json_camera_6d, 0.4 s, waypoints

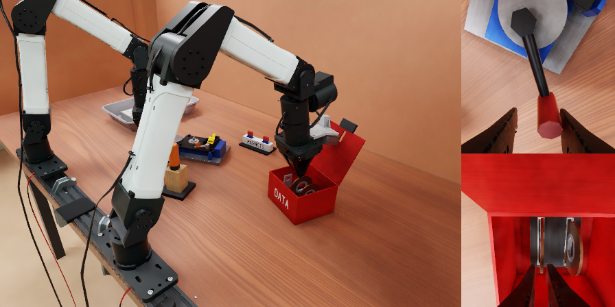R 164 40 805, 18 81 55, 42 45 -79, 11. L -247 -64 1022, 0 88 48, 13 48 -87, 35. Camera 521, 0 -87 -50
{"right": {"position": [0.164, 0.040, 0.805], "rotation": [0.889, -0.375, 0.262, 0.421, 0.447, -0.790], "gripper": 0.011}, "left": {"position": [-0.247, -0.064, 1.022], "rotation": [0.991, -0.066, 0.114, 0.131, 0.477, -0.869], "gripper": 0.035}}

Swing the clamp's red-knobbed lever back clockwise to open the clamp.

{"right": {"position": [0.167, -0.027, 0.767], "rotation": [0.868, -0.454, 0.199, 0.421, 0.464, -0.780], "gripper": 0.010}, "left": {"position": [-0.240, -0.087, 1.052], "rotation": [0.988, 0.056, -0.147, -0.154, 0.504, -0.850], "gripper": 0.034}}
